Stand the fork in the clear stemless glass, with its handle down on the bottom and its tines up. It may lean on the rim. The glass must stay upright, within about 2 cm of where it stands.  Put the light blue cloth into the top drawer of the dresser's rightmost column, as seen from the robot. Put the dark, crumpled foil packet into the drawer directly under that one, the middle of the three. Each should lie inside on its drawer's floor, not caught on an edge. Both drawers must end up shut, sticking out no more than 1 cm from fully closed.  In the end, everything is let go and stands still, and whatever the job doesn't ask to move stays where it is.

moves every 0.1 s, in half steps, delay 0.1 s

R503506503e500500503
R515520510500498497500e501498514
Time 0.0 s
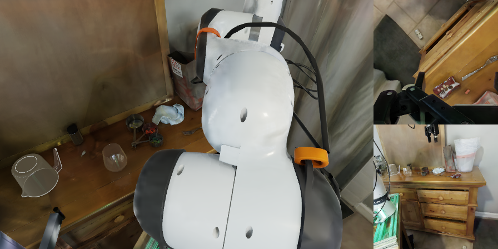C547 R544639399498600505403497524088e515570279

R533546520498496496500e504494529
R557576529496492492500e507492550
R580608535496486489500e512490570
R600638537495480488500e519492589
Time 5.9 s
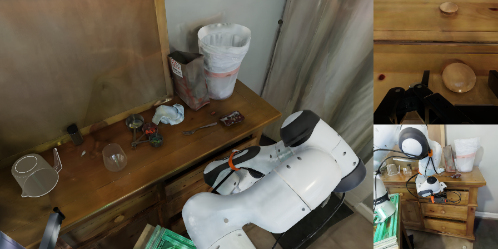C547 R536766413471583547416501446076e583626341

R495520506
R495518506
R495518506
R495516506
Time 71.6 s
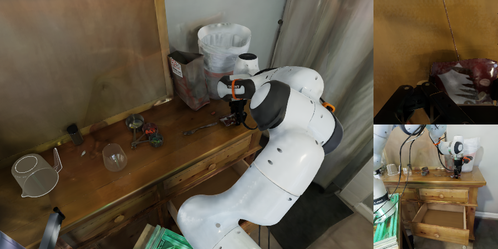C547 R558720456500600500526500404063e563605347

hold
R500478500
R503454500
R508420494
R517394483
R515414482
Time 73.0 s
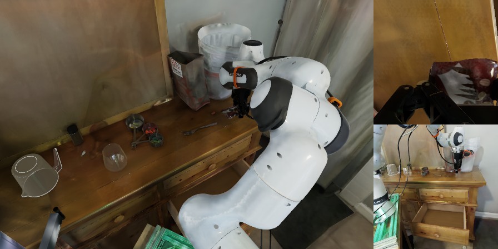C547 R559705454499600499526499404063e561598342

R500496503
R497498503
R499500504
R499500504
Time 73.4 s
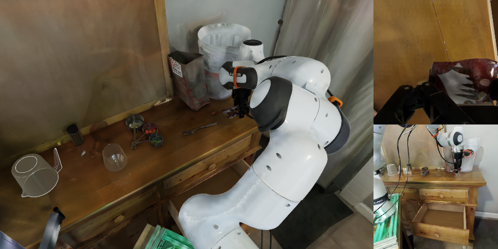C547 R560705454500600499526499404063e561598341

hold
hold
hold
hold
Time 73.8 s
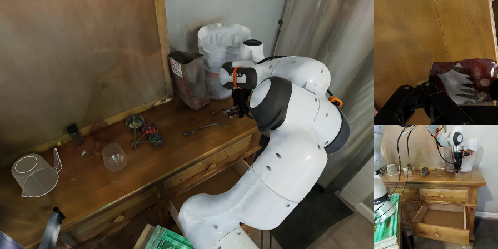C547 R560705454500600500526500404063e561597341

hold
R503502471497502503490
R508504441496502507490
R514502415495500509490
R513498425496498507490
R516496419496498507490
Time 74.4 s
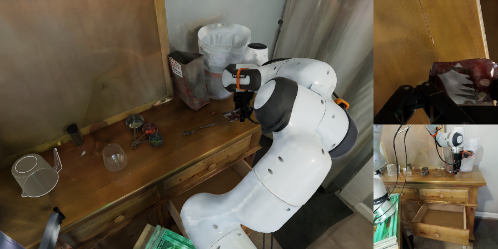C547 R561706447496600498525499403063e562595337

R509496414496498507490
R509496406495498509490
R509496424496496507490
R510494422496496507490
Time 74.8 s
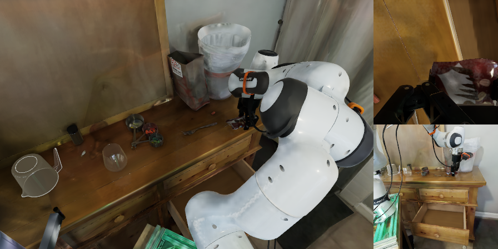C547 R563706435490599496524498403063e563590329

R510494420496496507490
R509494411496496507490
R509492430498496506490
R510494425498496506490
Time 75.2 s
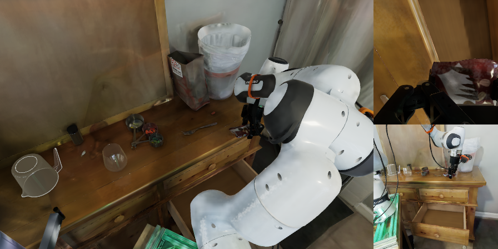C547 R564707423484599493525497403062e563586322

R510496422498496506490
R511498418498496506490
R513516419498496506490
R513534425499496504490
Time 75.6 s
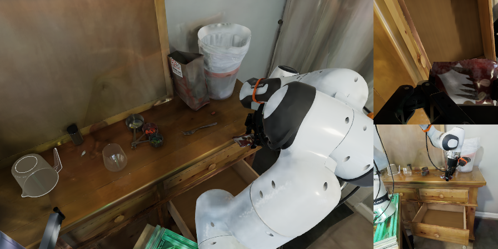C547 R566708410479597491525496403062e561583316

R507532448
R500548472
R499560489
R500570500503496500490
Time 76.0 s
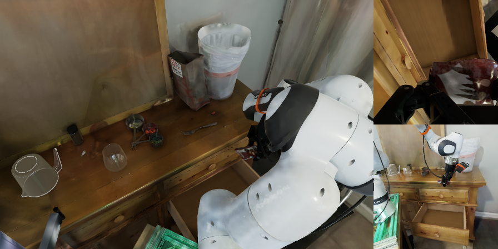C547 R567715401477597490524495403062e561582313

R499584510504494501490
R496592520506496499490
R495600525
R492580525
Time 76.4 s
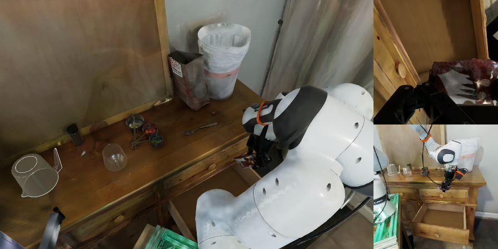C547 R568727398478597491526497403062e566586315

R493582528
R496584530503500497490
R500594531
R498578530
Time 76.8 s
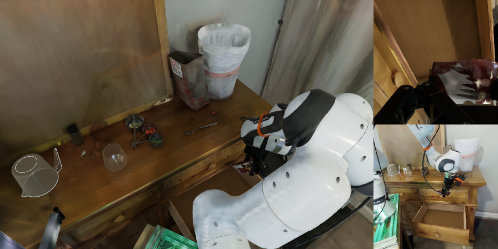C547 R567738398478597492526498403062e572592320

R497584531
R500590531501498496490
R500602531
R497586529
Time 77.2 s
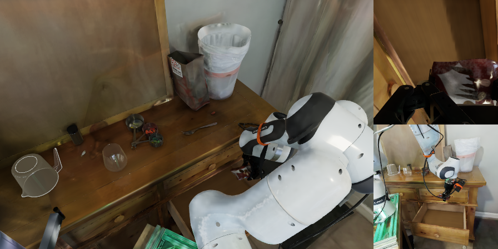C547 R567749399478597493526499403062e576599325

R497592529503500497490
R500596528
R501608527
R498592524
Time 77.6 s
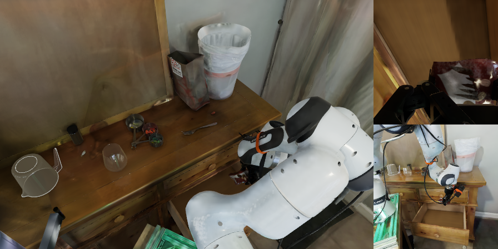C547 R566761400479598494525500403062e579607331

R494596526501498496490
R495602527502498494490
R497610526501498493490
R495594522
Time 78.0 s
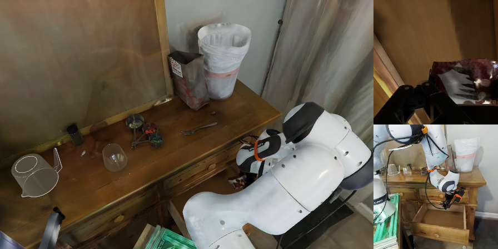C547 R566772401480598496525501403062e581615336

R495600522
R495604522
R498614522502498494490
R495600519502498494490
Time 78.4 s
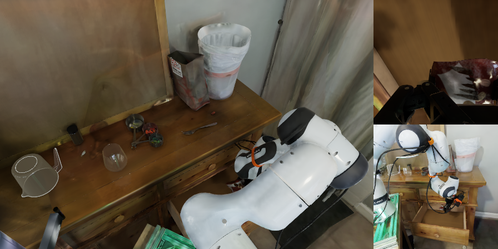C547 R566783402480598496525501403062e582625342

R493604518501498496490
R493608518499498494490
R495618519501498493490
R493602518501498493490
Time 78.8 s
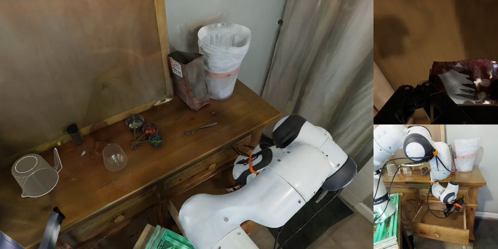C547 R566795403481598497524502403062e582635346

R490606515499496494490
R490610515499496494490
R493620515502496494490
R493604512502496494490
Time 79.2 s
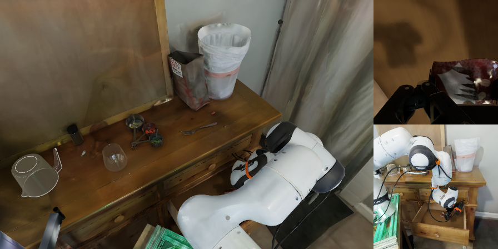C547 R565807404482598498524502403062e580645349

R491606511501496496490
R491600511499496494490
R493596512499496494490
R492590509501494493490
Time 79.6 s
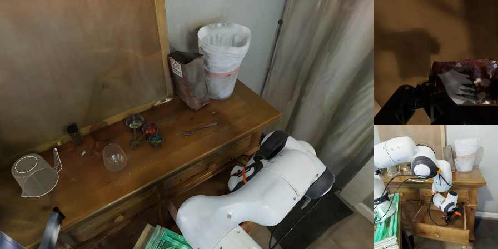C547 R565818405482598499523503403062e579656351

R491576508501494496490
R491568505501494496490
R490560502501494496490
R492556501498492496490
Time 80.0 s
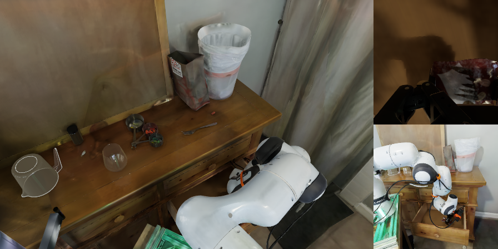C547 R565825406483599500522504403062e577663351

R490552499498492496490
R490550499498492496490
R488550498498490496490
R488550495498490496490
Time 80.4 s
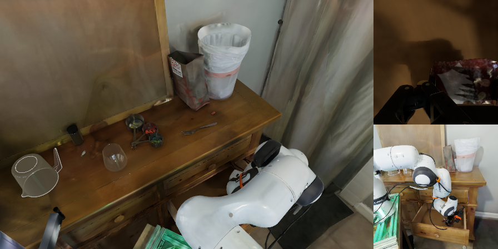C547 R566828407484599501522504402062e577667351

R488544495498490496490
R490538494497490497490
R490532494497492497490
R490530494497492497490e481524510
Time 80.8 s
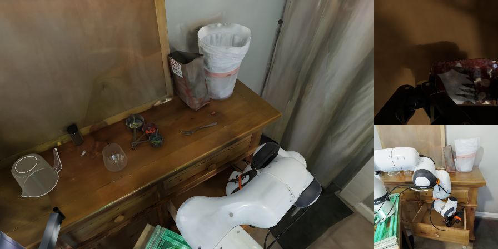C547 R566831407484599501522504403062e576669351

R488528493497492497490
R487528494497492497490
R487524494497494497490
R491518498
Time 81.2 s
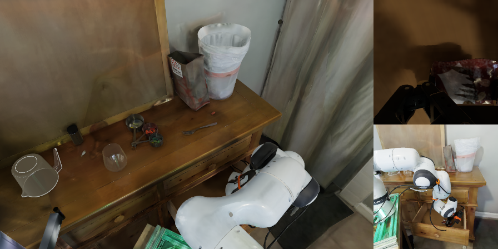C547 R565833406485599500524504403062e575670352

R498510499
hold
R504498498
R503496497
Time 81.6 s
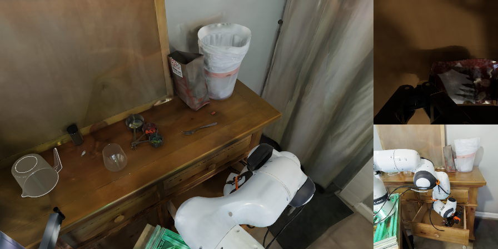C547 R564835406485599499526503403062e573672353

R500496497
R498496499
R498496499
R498496499
R498496499
R497496497
R497496497
R497496497
R497496497
R497496497
R497496497
R498496499
R498496499
R500496500500500500525
R500496500500500500525
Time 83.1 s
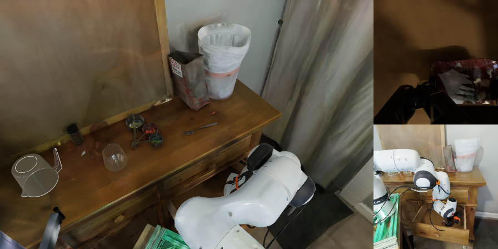C547 R564835406485599499526503403062e573672353

R501498498500500500525
R501500498500500500519
R501500498500500500510
hold
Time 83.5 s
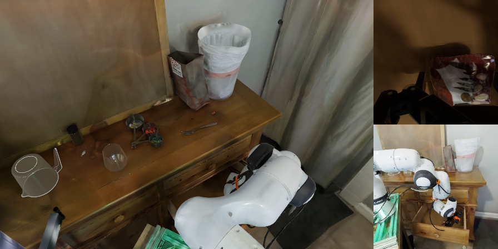C547 R564834406485599499526503403087e573671353

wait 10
R501458498
R503414497
R505372491502506501500
R506344484503512500500
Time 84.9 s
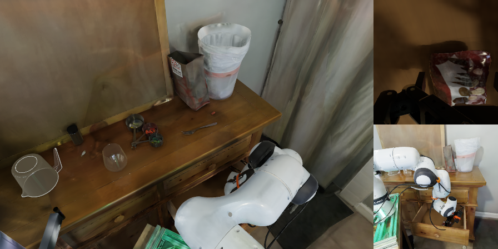C547 R564830406485599498526502404087e574666353

R504328470504526501500
R503324456507536501500
R505328441507544501500
R505332434507548501500
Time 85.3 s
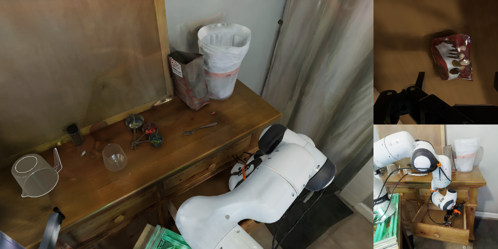C547 R566808404485599502516505401087e578646352

R510358422507552504460
R515380413508554506460
R520420407509552508460
R523452407508552509460
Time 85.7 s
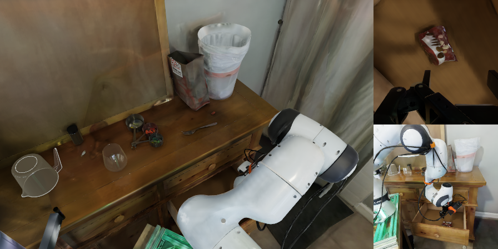C547 R568789393484598508493507400069e580626345

R523474420508546509460
R523486428509544508465
R528492432509544508475
R530494439509542508485
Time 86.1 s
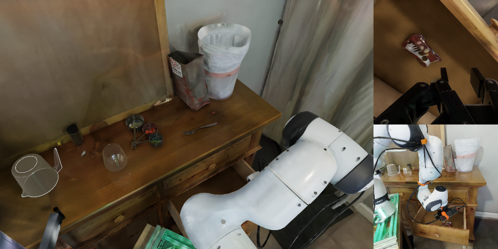C547 R571786377481597513473508404030e585622336

R533494436509544508494
R534496435509546508500
R533500439510542506500
R531510438511544509500
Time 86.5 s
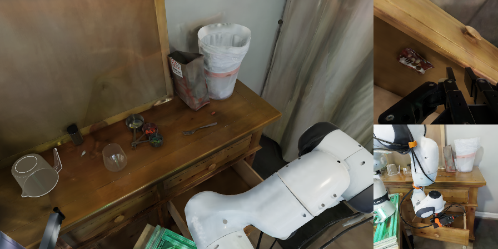C547 R575785364480596518455508411020e591622326

R530518436511546509500
R527520452511540509500
R517544470509538511500
R509568486510538513500
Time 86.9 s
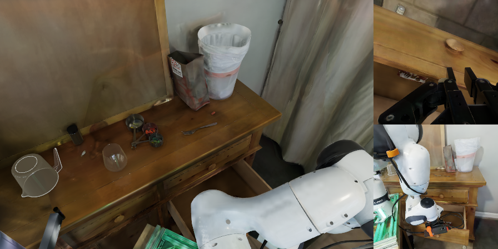C547 R578786352480595523438506422019e596625313

R505572504509532511500
R502588520509530511500
R501598527509528511500
R501604533508528512500
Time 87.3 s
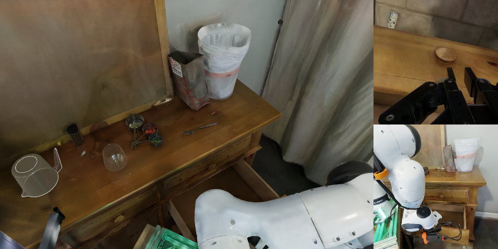C547 R576795348476594526428501431019e600635305

R504594529508524509500
R505588525506524508500
R508580522504522508500
R508572522502520507500
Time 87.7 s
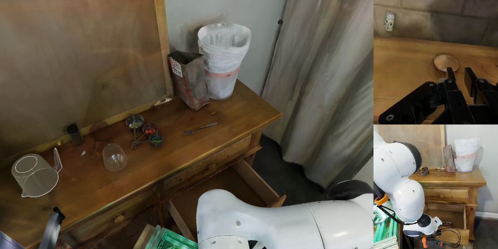C547 R574806349474592531422499438019e602648301

R509564521502516507500
R509556518502514504500
R510548516502514504500
R510544513502514504500
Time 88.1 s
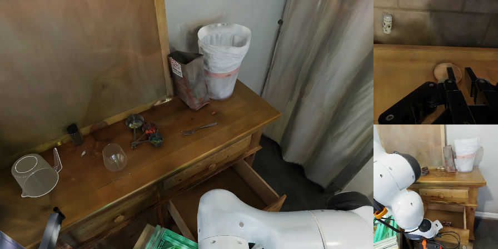C547 R573812350473591533419497442019e603656298

R510540513502512504500
R508538512500512503500
R509538511500512503500
R508534512500510503500
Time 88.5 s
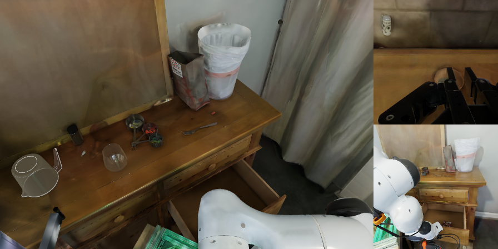C547 R573816351472590534417496444019e602660296

R509528511500508503500
R509524511500508503500
R511520509500508500500
R511518509500508500500
